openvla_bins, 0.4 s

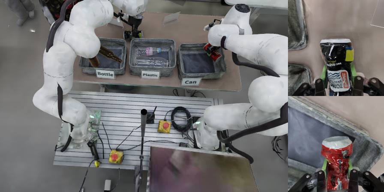R 427 -274 1060, -1 33 95, 84 -51 18, 41. L -76 -426 1185, -21 47 86, -2 -88 47, 46. Camera 1004, 1 -33 -94

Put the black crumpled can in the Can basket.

127 142 169 128 128 128 19 128 123 113 128 128 128 14
